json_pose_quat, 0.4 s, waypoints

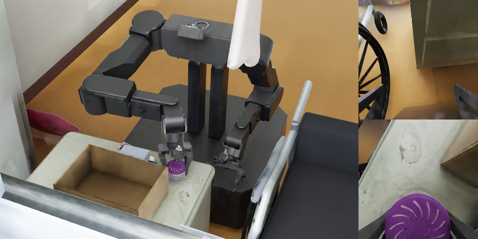R 564 83 17, 36 19 -91, 48 -88 0, 59. L 348 174 -198, 76 -7 -65, -9 -100 0, 99. Base. Camera 1781 562 1230, -74 -29 -61, -36 93 0
{"right": {"position": [0.564, 0.083, 0.017], "rotation": [0.049, -0.948, -0.241, -0.201], "gripper": 0.059}, "left": {"position": [0.348, 0.174, -0.198], "rotation": [0.018, 0.906, -0.043, 0.421], "gripper": 0.099}, "base": [0.000, 0.000, 0.000]}

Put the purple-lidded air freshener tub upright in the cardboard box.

{"right": {"position": [0.572, 0.080, 0.086], "rotation": [0.046, -0.950, -0.233, -0.204], "gripper": 0.053}}
